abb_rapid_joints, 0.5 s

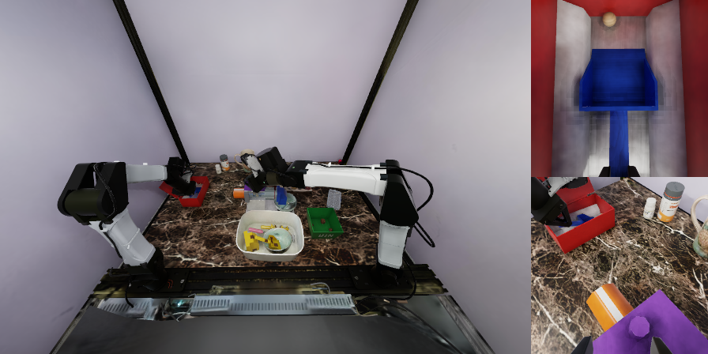R joints 61 111 95 -17 9 4, 304 79 222, 54 64 -55, 77 -64 2, 40. L joints 2 98 61 -28 1 2, 388 408 56, 41 0 -91, 0 -100 1, 12. Camera -170 14 643, 76 -1 -65, -1 -100 0
T_ROB_R: MoveAbsJ [61.0,110.6,95.0,-17.3,8.7,4.0], vmax, fine, tool0;
T_ROB_R: g_MoveTo 40.0;
T_ROB_L: MoveAbsJ [2.1,98.1,60.8,-28.1,0.9,1.6], vmax, fine, tool0;
T_ROB_L: g_MoveTo 12.3;

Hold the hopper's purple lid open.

T_ROB_R: MoveAbsJ [60.1,108.4,92.8,-18.5,8.8,6.0], vmax, fine, tool0;
T_ROB_R: g_MoveTo 39.6;
T_ROB_L: g_MoveTo 0.3;
